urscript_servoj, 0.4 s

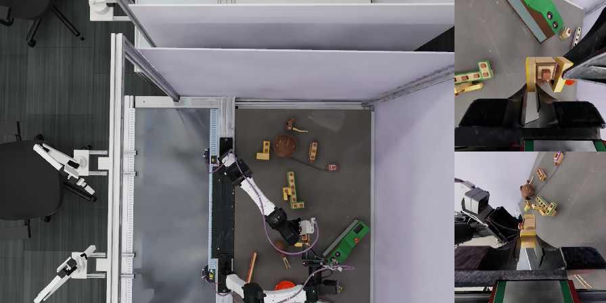R joints 6 114 104 -57 -70 -2, 383 -107 237, 3 95 -31, 43 -29 -85, 31. L joints -51 104 95 -37 -18 -51, 339 -54 201, 66 -31 -68, -1 -91 41, 15. Camera 56 289 2009, -3 2 -100, 100 1 -3
servoj([0.1124, 1.9813, 1.8204, -0.9912, -1.2206, -0.0362]) # right
rq_move(167) # right
servoj([-0.8824, 1.8151, 1.6543, -0.6400, -0.3211, -0.8856]) # left
rq_move(211) # left

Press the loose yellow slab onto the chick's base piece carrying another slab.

servoj([0.1414, 2.0338, 1.9373, -1.1730, -1.1446, -0.1249]) # right
rq_move(255) # right
servoj([-0.9016, 1.8099, 1.6675, -0.5932, -0.2798, -0.8808]) # left
rq_move(255) # left
